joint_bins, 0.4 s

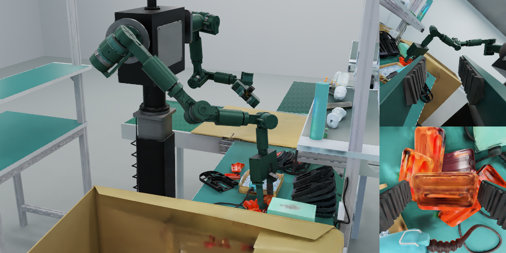R joints -46 87 54 -44 16 79 50, 542 -197 56, 14 -13 -98, -20 -97 10, 80. L joints 95 76 -97 -92 -114 68 54, 325 251 297, 24 -96 12, -76 -11 64, 39. Torso joints 84. Base. Camera 854 -1714 891, -36 87 -34, 92 38 0

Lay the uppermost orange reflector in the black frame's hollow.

128 128 128 128 128 128 128 97 128 128 128 128 128 128 128 124 128 128 128 128
